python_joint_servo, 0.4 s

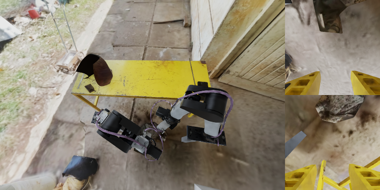R joints 72 114 30 -6 0 -67, 66 -106 -113, 1 1 -100, 65 76 1, 43. L joints -113 128 52 -16 8 -107, -131 52 -134, -11 9 -99, -10 -99 -8, 40. Camera -116 -9 707, 42 15 -90, 17 -98 -8
right.servo_j([1.262, 1.990, 0.524, -0.099, 0.008, -1.165])
right.gripper.move(0.043)
left.servo_j([-1.969, 2.242, 0.905, -0.279, 0.131, -1.861])
left.gripper.move(0.040)

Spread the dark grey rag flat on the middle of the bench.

right.servo_j([1.323, 2.311, 0.514, 0.244, -0.019, -1.242])
left.servo_j([-1.982, 2.471, 0.970, -0.122, 0.186, -1.923])
